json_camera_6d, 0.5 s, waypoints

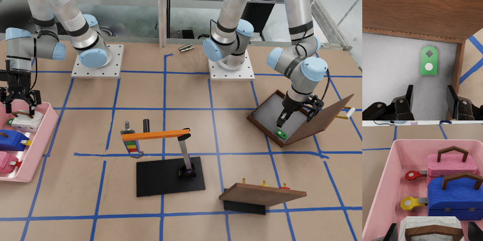R -652 -24 810, -9 98 15, -100 -9 -4, 88. L 456 6 901, 7 60 80, -68 62 -41, 46. Camera 838, 6 -50 -86
{"right": {"position": [-0.652, -0.024, 0.810], "rotation": [0.022, 0.158, -0.987, -0.995, -0.089, -0.036], "gripper": 0.088}, "left": {"position": [0.456, 0.006, 0.901], "rotation": [0.734, 0.511, -0.446, -0.675, 0.616, -0.406], "gripper": 0.046}}

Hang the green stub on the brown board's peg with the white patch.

{"right": {"position": [-0.653, -0.077, 0.752], "rotation": [0.002, 0.349, -0.937, -0.996, -0.083, -0.033], "gripper": 0.089}, "left": {"position": [0.456, 0.006, 0.901], "rotation": [0.734, 0.512, -0.447, -0.676, 0.615, -0.406], "gripper": 0.046}}
